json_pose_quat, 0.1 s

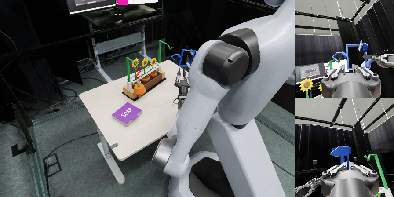R 427 -162 248, 48 77 42, 87 -47 -14, 6. L 395 -53 224, 77 -53 36, -49 -85 -21, 23. Camera -252 611 825, 62 -41 -67, -56 -83 -1
{"right": {"position": [0.427, -0.162, 0.248], "rotation": [0.465, -0.487, -0.225, -0.704], "gripper": 0.006}, "left": {"position": [0.395, -0.053, 0.224], "rotation": [0.155, 0.516, -0.228, 0.811], "gripper": 0.023}}

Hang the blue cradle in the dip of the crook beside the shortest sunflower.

{"right": {"position": [0.426, -0.163, 0.251], "rotation": [0.468, -0.478, -0.215, -0.711], "gripper": 0.000}, "left": {"rotation": [0.155, 0.517, -0.228, 0.810]}}
